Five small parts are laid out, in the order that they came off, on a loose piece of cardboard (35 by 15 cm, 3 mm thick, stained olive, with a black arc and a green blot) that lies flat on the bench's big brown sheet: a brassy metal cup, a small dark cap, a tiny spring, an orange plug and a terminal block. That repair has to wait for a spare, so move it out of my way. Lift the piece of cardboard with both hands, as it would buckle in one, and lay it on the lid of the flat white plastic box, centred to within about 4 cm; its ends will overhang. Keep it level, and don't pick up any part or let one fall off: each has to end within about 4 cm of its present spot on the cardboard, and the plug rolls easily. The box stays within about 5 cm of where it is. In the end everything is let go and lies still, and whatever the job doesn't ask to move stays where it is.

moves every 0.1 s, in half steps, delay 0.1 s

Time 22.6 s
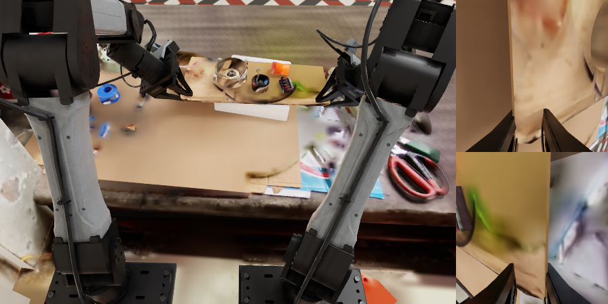C553 R553632387439578513578562497025 L475633394561579509579440494022

R464522512500494508500 L545510509506508489500
R464524512500494508500 L545512509506508489500
R464524512500494510500 L545512509506508489500
R464524512500494510500 L545512509506508489500
R464522514500494508500 L545512509506508489500
R464522514500494508500 L545512509506508489500
R464522514500494508500 L545512509506508489500
R464522512500494508500 L545512509506508489500
R464522514500494508500 L545512509506508489500
R464522512500494508500 L545512509506508489500
R476520511499496506514 L530508514506504490514
R490518508501498504506 L514504517509502494508
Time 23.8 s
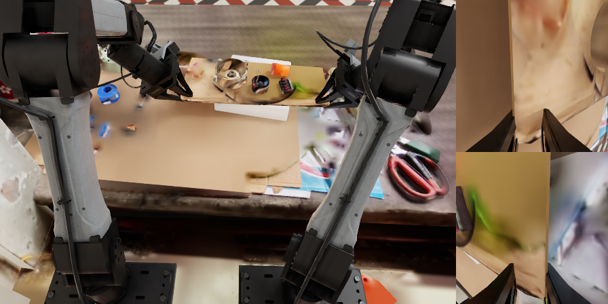C553 R553633387439578513578562497027 L475633394561579509579439494024

R503514505500500500517 L494500522510498500519
R527512500499506496511 L471496527511494504513
R531506500499504496509 L469490525511496506509
R535504501501504494500 L468486523510496506500
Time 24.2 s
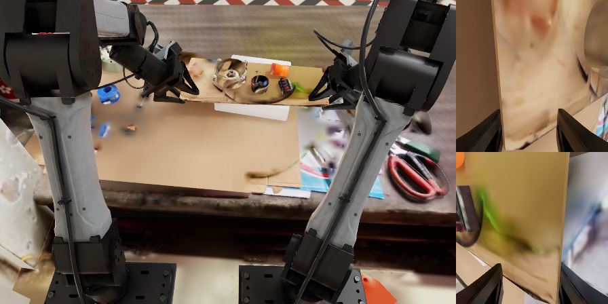C553 R551633387437576512577564497046 L477633394562578509578438494045

R541490501501502494500 L461472521510498506500
R552476503502502491500 L457456519511498506500
R560462503504500491500 L453440520513500505500
R559462498502500491500 L451428519516502507500
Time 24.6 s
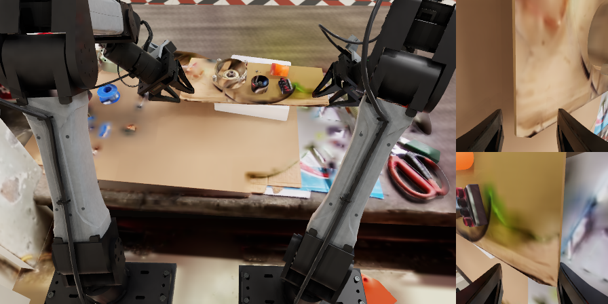C553 R553628387437576513576564496046 L473632394562578509578438497045

R549468491501498494500 L457422518516502507500
R543474489499498494500 L465424516516502507500
R535488490497498495500 L472440512513504505500
R531498493496498493500 L476454513511504506500
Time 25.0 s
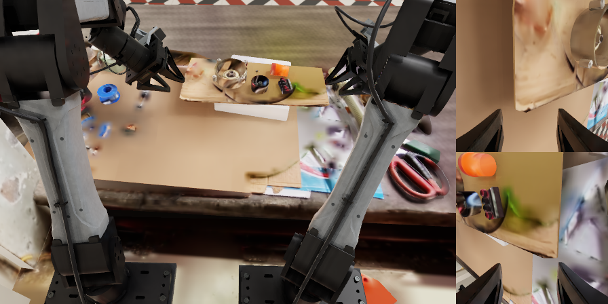C553 R558619387437576515577564496046 L469623395562578511579438496045

R528510496496498493500 L481468514511502506500
R526518498498498492500 L481476516513502505500
R529522502500498492500 L483480516513502505500
R529522504500498492500 L481480518513502505500
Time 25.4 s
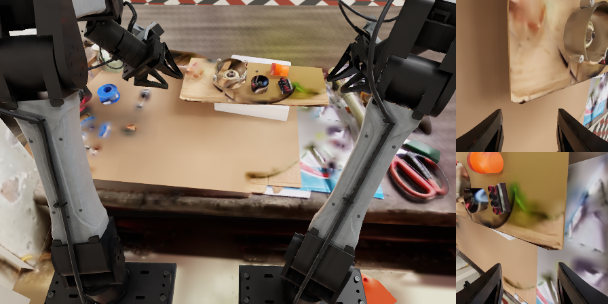C553 R558617386436576514576565496046 L469621394562578509579438496045

R531522503500498490500 L482480520515500505500
R531522503502498489500 L482480520515500505500
R527520502500498490500 L484482520515500505500
R521514502502498491500 L489484517511502506500
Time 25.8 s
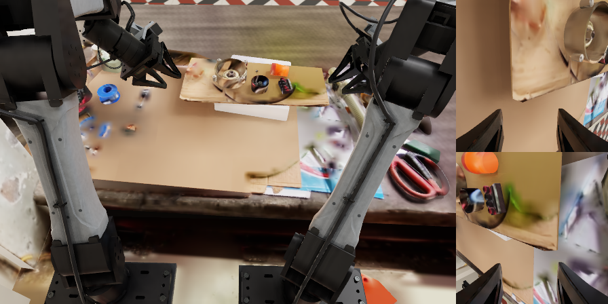C553 R559619386436576513576565495046 L468620394562578510579438496045

R513508505503498493500 L493492514509502504500
R507504505 L496500509505500503500
R503502503 L497506503
L498506500
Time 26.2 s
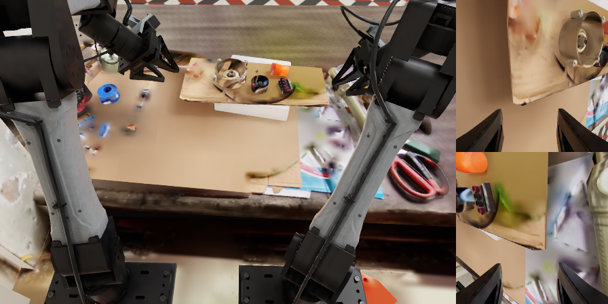C553 R561620386439578513578562497046 L467618396561578514579440492045

L500506498
L499506496
L499506496
L501504496
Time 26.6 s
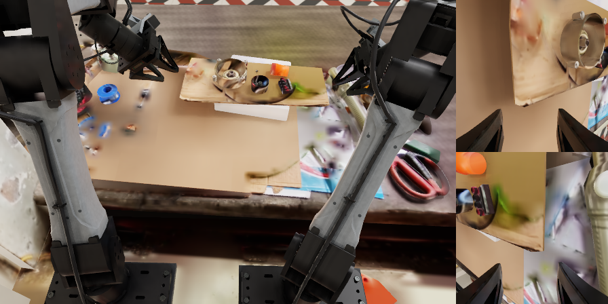C553 R562620387439578514579562497046 L467618396560578514580440491045

L501504496
L501504496
L501504496
L500502498
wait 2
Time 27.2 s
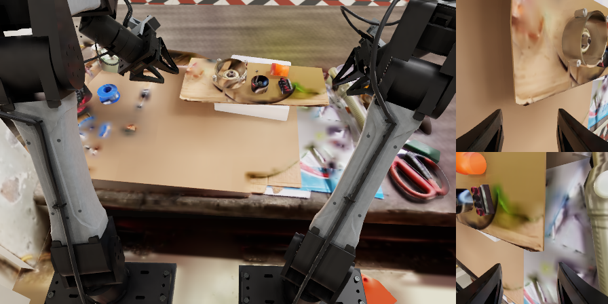C553 R562620387439578514579562497046 L467618396560579514580440492045

hold
hold
hold
hold
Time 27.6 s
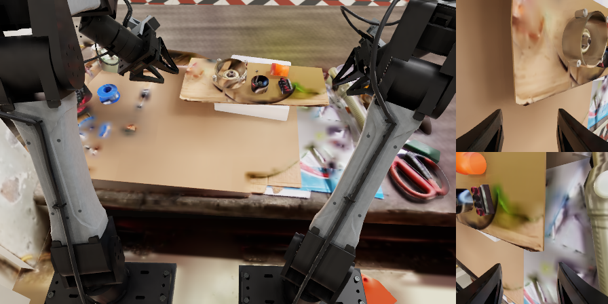C553 R562620387439578514579562497046 L466618396560579514580440492045

hold
hold
hold
hold
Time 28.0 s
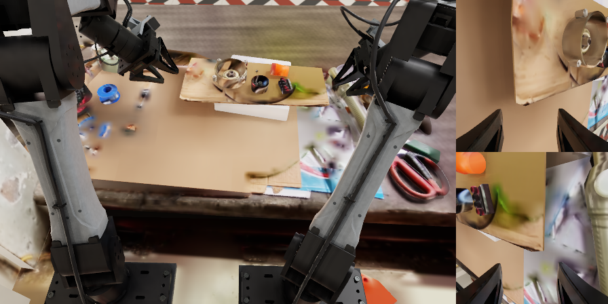C553 R561620386439578513579562497046 L466618396560579514580440493045

hold
hold
hold
